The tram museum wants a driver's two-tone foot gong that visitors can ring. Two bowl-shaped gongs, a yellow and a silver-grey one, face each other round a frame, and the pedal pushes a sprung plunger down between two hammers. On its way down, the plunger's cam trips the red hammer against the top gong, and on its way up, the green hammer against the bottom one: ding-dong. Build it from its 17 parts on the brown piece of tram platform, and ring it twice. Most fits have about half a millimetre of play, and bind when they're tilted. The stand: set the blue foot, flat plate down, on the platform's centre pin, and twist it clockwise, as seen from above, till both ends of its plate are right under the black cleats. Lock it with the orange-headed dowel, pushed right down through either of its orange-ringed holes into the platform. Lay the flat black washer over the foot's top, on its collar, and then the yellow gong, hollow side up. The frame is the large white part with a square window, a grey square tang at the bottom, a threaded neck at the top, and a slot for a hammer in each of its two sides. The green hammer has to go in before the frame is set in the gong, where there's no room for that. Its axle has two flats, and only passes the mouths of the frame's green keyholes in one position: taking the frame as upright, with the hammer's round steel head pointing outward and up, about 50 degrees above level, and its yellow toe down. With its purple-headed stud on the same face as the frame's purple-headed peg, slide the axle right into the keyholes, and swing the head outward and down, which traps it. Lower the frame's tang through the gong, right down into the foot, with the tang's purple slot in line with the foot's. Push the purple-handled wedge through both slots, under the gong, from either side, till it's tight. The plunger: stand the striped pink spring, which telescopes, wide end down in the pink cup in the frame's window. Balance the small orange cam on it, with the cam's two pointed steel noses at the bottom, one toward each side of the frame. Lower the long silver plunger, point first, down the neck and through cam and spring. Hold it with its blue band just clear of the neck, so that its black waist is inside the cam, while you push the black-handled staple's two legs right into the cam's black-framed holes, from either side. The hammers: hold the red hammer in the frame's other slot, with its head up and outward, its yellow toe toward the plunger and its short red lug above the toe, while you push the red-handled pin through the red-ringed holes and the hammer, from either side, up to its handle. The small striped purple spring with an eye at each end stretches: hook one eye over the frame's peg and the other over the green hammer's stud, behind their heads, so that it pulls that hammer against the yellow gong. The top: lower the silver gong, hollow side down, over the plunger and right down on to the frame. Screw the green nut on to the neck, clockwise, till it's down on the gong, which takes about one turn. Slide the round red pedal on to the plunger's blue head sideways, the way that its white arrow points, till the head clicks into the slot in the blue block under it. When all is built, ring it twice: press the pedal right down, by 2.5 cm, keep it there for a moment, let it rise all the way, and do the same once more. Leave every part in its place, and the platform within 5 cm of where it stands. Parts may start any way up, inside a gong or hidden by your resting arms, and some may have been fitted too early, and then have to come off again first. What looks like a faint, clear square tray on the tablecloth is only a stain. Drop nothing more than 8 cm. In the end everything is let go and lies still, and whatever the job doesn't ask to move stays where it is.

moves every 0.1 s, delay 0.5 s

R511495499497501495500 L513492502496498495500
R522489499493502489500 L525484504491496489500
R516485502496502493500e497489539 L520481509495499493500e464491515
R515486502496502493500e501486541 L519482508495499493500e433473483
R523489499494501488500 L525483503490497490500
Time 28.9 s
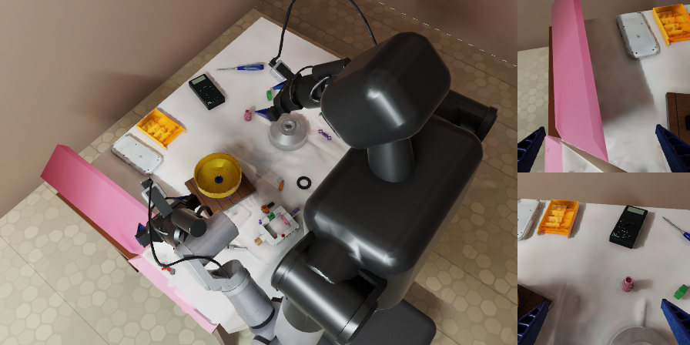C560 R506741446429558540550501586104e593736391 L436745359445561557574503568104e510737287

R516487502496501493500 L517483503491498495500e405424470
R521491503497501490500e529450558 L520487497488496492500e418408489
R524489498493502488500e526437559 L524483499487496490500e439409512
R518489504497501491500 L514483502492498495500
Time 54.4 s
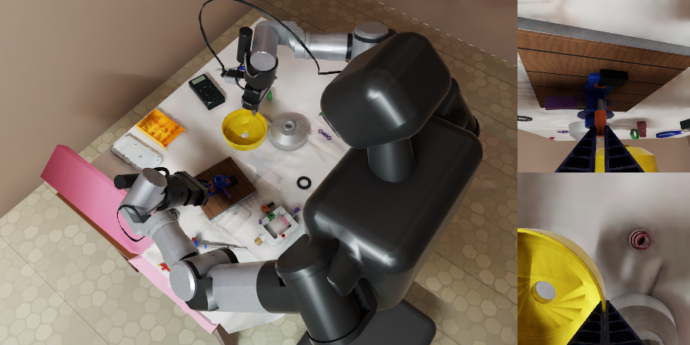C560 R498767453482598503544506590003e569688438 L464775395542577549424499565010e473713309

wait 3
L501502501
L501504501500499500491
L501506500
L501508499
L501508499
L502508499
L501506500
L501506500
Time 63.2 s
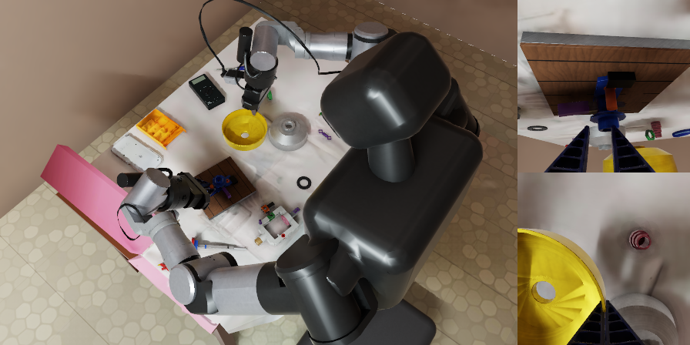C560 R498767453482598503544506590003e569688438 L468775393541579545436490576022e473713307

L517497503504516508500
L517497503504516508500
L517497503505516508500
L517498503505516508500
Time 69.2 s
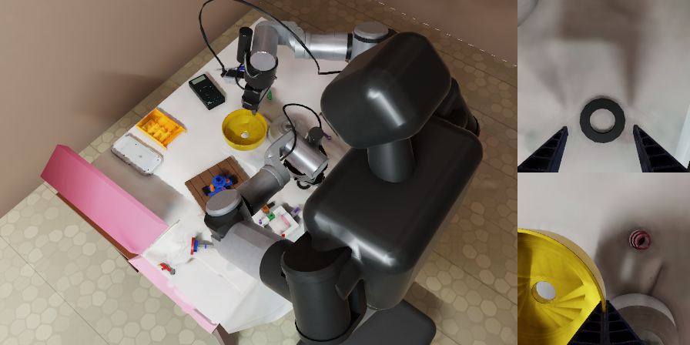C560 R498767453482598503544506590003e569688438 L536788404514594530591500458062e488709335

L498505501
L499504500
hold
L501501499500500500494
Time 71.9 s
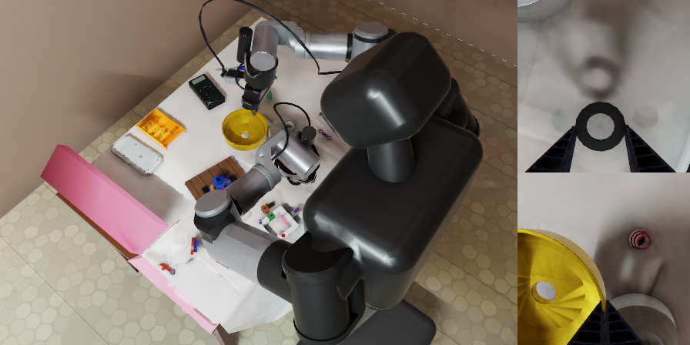C560 R498767453482598503544506590003e569688438 L525782403510594533596501471046e480704331

L469492498500489500500
L469492498501489500500
L467492497500488501500
L469493498500489501500
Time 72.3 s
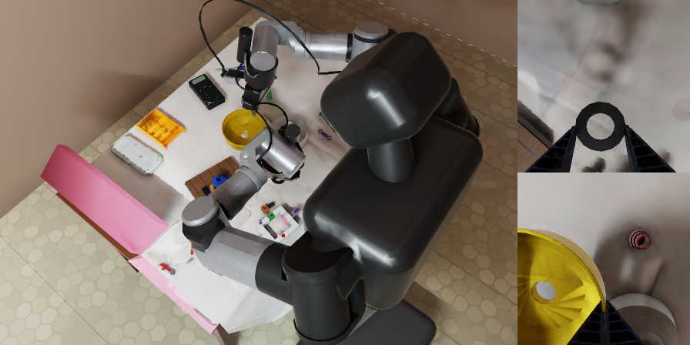C560 R498767453482598503544506590003e569688438 L513779403504594534599501485046e475702327

L469492499501489500500
L465492498500488500500
L467493498500488500500
L469493499500489500500e497501493
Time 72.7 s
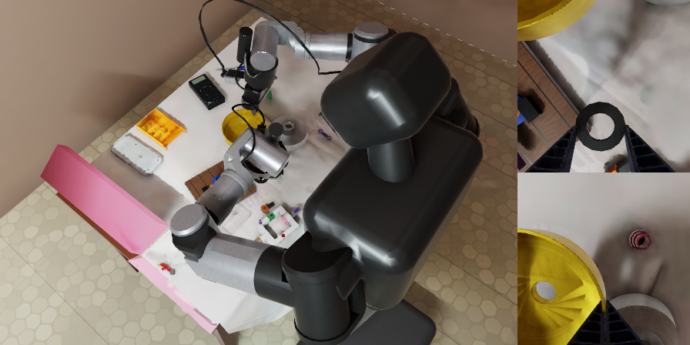C560 R498767453482598503544506590003e569688438 L498776401497594534600502503046e471700322

L472494499500491500500e498501494
L476496498500492500500
L481496498500493500500
L486497499500495500500
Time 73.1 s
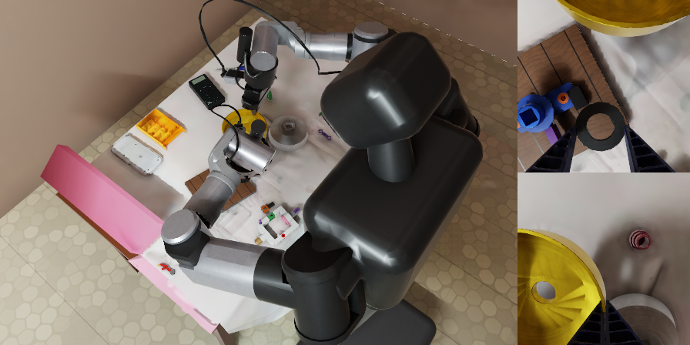C560 R498767453482598503544506590003e569688438 L486774401492594534598502518046e468699320

L490501500500496500500
L492504500
L494505500
L495506500500499500500
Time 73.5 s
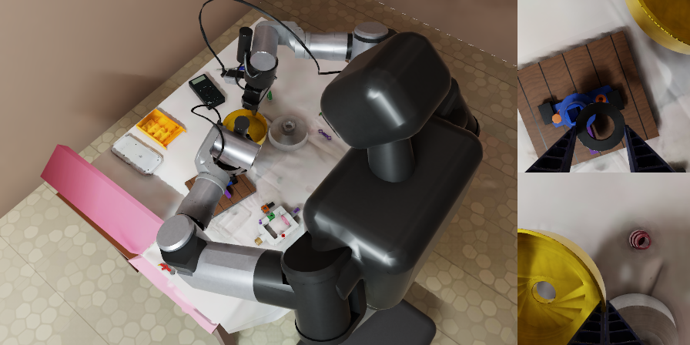C560 R498767453482598503544506590003e569688438 L476772400488594533596502529046e467698318

L495506500500498501500
L497506499
L498506499
L497504500500499500500
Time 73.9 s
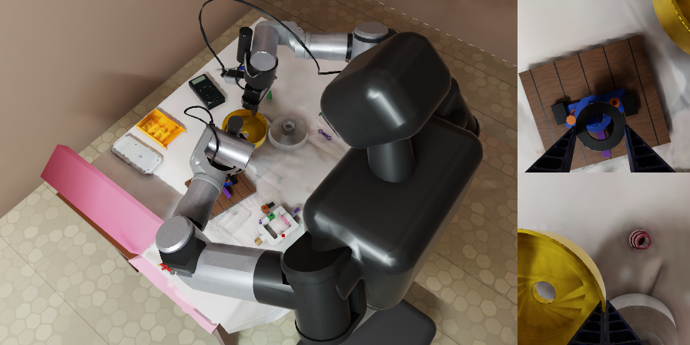C560 R498767453482598503544506590003e569688438 L473773400487594533595502532046e467698317

L498502500
hold
hold
hold
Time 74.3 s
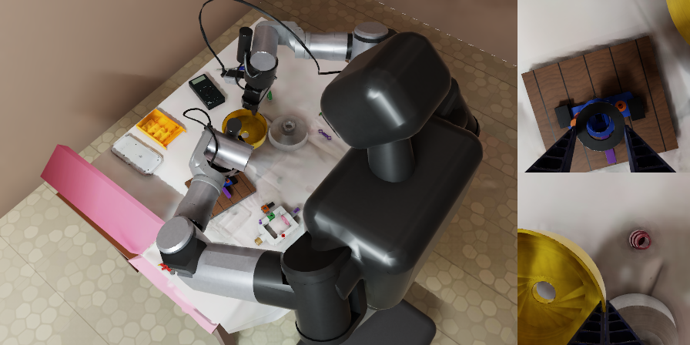C560 R498767453482598503544506590003e569688438 L471775400486593533594503533046e467699317

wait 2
L500503500499500497500
L500505500497500496500
L499503500498499498500
L500501500
L499501500
L500502500
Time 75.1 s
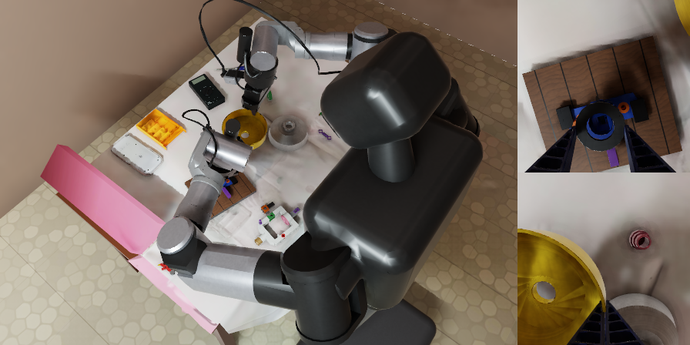C560 R498767453482598503544506590003e569688438 L471776400487594532594502533046e467699317

L500503500
L500503500
L500504499
L500505500
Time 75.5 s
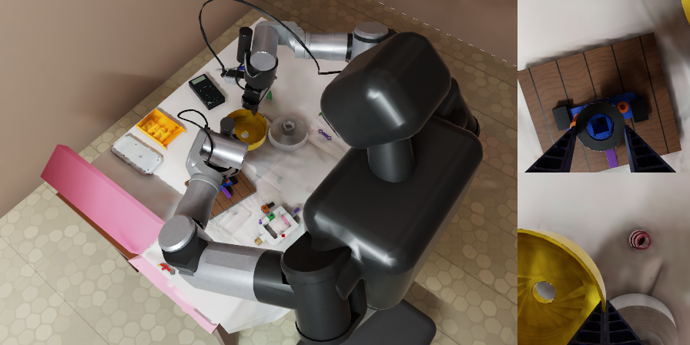C560 R498767453482598503544506590003e569688438 L471777400489595530594500534046e468700318

L500506500
L500506500
L500504499
L500502499
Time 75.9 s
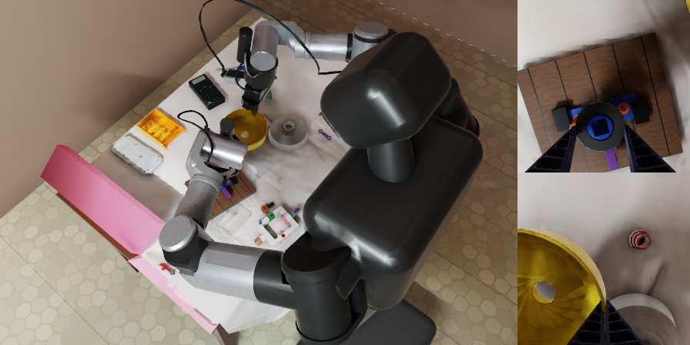C560 R498767453482598503544506590003e569688438 L471778400489595530594500534046e468700318

L500500500
hold
hold
hold
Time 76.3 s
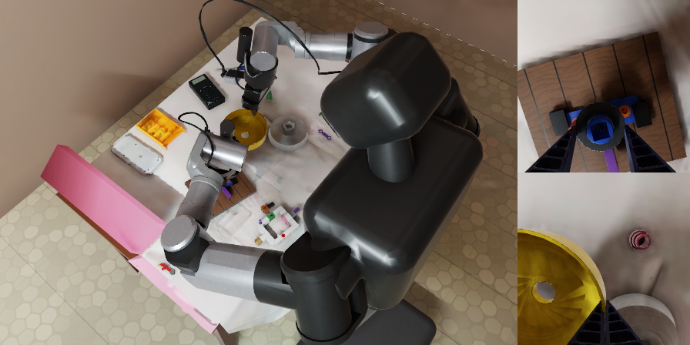C560 R498767453482598503544506590003e569688438 L471780400489595530594500534046e469701319

L500501499
L500502498498501500500
L500502498
L500501498
L500501498
L500501498
L500501498
L500501498
hold
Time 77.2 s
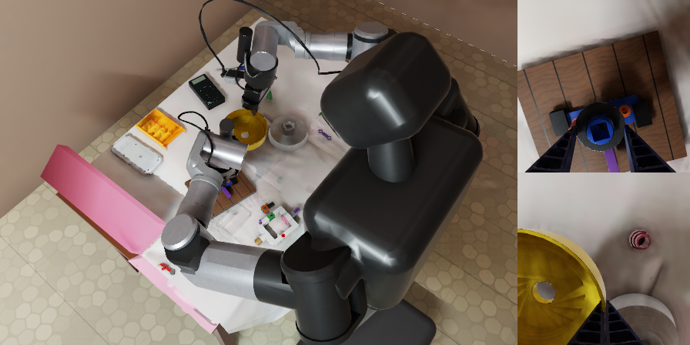C560 R498767453482598503544506590003e569688438 L471780400489595529594501534046e469701319

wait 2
L500501499499500500514
L500501499500500500514
L500499501501500500509
L500498502
L501498503
L500498503
L500498503
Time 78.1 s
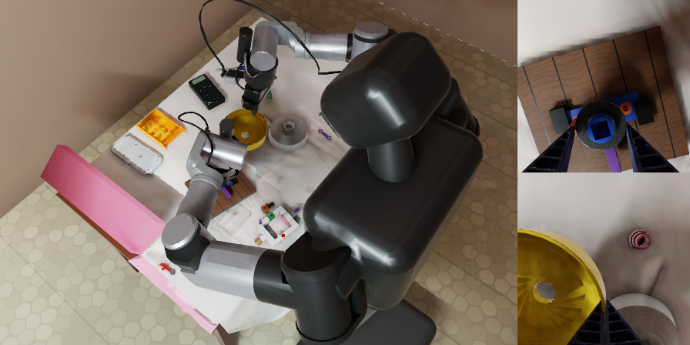C560 R498767453482598503544506590003e569688438 L471781399489595528594501533058e469701319

L502487499
L504475496
L507477494507497503500
L510486491513494505500
L515499486514494505494
L515502488515494505494
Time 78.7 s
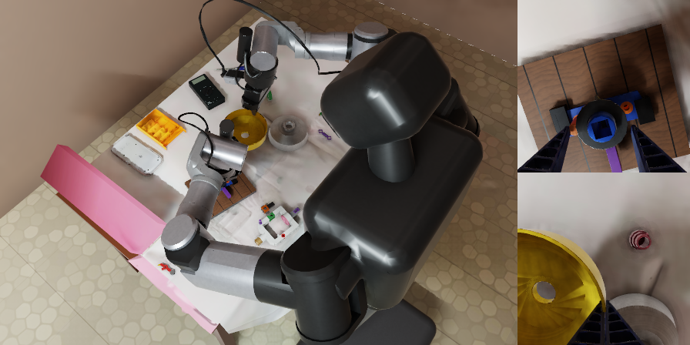C560 R498767453482598503544506590003e569688438 L471780398489596527594501534058e468700317

L515504489513494504488
L512504491511495504488
L510502493509496503488
L506501495505498501488
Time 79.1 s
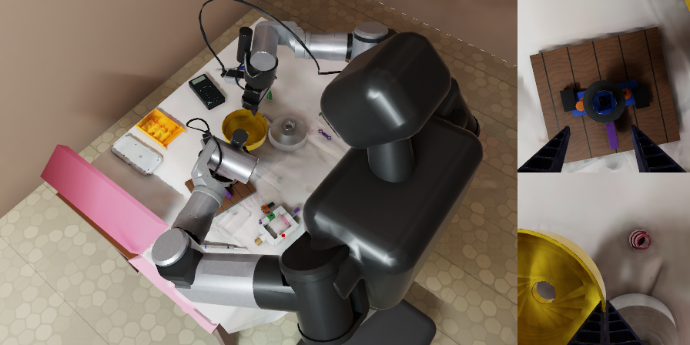C560 R498767453482598503544506590003e569688438 L473774394479590539591503542057e466702308

L504500497504498501488e507510490
L503499499506497502492e508512490
L506500498506497501500
L506500497505498501500
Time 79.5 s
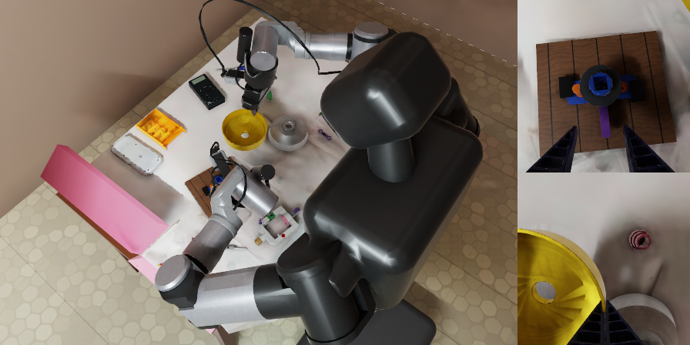C560 R498767453482598503544506590003e569688438 L477776390470580551587501550041e468709299

L506500497505498502500
L504500497505498502500
L504500499503499500500
L502499501
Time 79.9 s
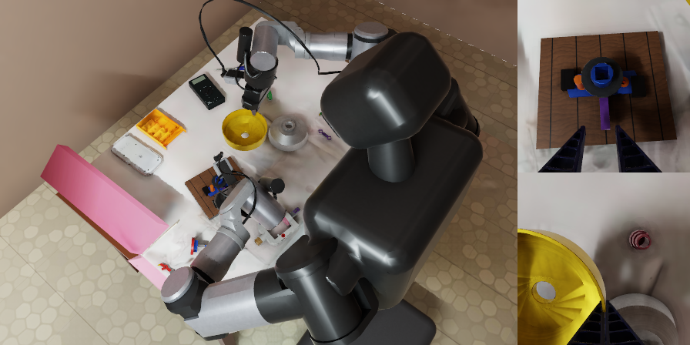C560 R498767453482598503544506590003e569688438 L478776388466576555585500553029e470713294

L501497503
L500497503
L500497503
L500497503
